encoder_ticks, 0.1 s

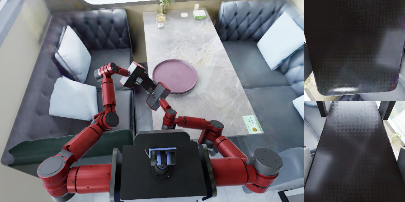R joints 159 -109 13 71 -1 -71 -154, 544 16 486, 88 33 -33, 47 -60 65, 74. L joints -157 -119 -126 52 15 -84 -34, 616 80 494, 39 -48 -78, -47 62 -62, 78. Camera -151 31 1366, 56 -1 -83, -5 -100 -2
3851,810,2194,2857,2042,1243,296,74,260,690,609,2642,2222,1087,1660,78

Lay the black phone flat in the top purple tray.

3851,810,2194,2857,2042,1243,297,33,259,687,610,2665,2223,1066,1664,78
